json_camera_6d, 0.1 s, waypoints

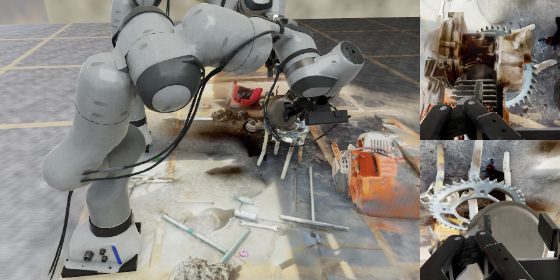R 282 -74 1025, -16 39 91, -98 7 -20, 51. L 248 -256 1194, -1 100 4, -11 -4 99, 70. Camera 770, 0 -85 -52
{"right": {"position": [0.282, -0.074, 1.025], "rotation": [0.143, 0.919, -0.367, -0.977, 0.073, -0.200], "gripper": 0.051}, "left": {"position": [0.248, -0.256, 1.194], "rotation": [-0.994, -0.001, -0.112, -0.112, -0.043, 0.993], "gripper": 0.070}}

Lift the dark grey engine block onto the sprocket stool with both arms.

{"right": {"position": [0.283, -0.073, 1.025], "rotation": [0.146, 0.924, -0.354, -0.977, 0.078, -0.199], "gripper": 0.051}, "left": {"position": [0.248, -0.253, 1.194], "rotation": [-0.993, -0.004, -0.115, -0.115, -0.047, 0.992], "gripper": 0.070}}
